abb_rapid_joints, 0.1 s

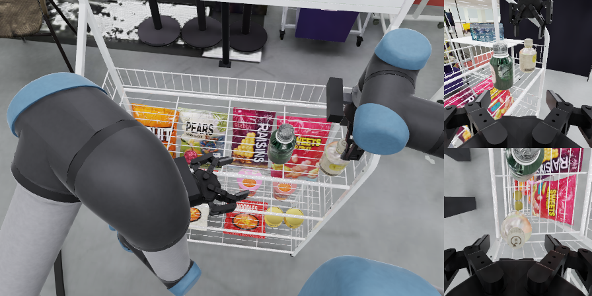R joints -194 -77 105 -119 -90 -104, 560 -254 402, 0 0 -100, 100 -1 0, 84. L joints -214 -42 136 -258 -114 7, 457 -17 349, 50 -83 -26, -86 -52 1, 85. Camera 145 -27 1071, 47 7 -88, 14 -99 -1
T_ROB_R: MoveAbsJ [-194.1,-76.5,105.5,-119.2,-90.1,-103.8], vmax, fine, tool0;
T_ROB_R: g_MoveTo 84.4;
T_ROB_L: MoveAbsJ [-213.8,-41.8,136.5,-258.1,-114.3,6.7], vmax, fine, tool0;
T_ROB_L: g_MoveTo 84.9;

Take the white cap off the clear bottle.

T_ROB_R: MoveAbsJ [-194.4,-75.8,106.3,-120.4,-90.0,-104.5], vmax, fine, tool0;
T_ROB_R: g_MoveTo 44.3;
T_ROB_L: g_MoveTo 85.0;
